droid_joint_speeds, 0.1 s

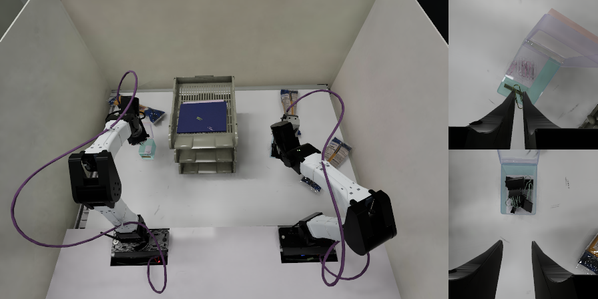R joints 25 72 47 -25 25 25, 308 -228 141, 71 -13 -69, -17 -99 1, 29. L joints 1 96 70 -36 -12 -20, 381 338 108, 44 22 -87, 43 -90 -2, 8. Camera -169 -6 968, 50 0 -86, -2 -100 -1

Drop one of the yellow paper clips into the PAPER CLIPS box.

[0.00, 0.00, 0.00, 0.00, 0.00, 0.00, 0.66, 0.00, -0.01, -0.01, 0.01, 0.00, -0.02, 0.96]
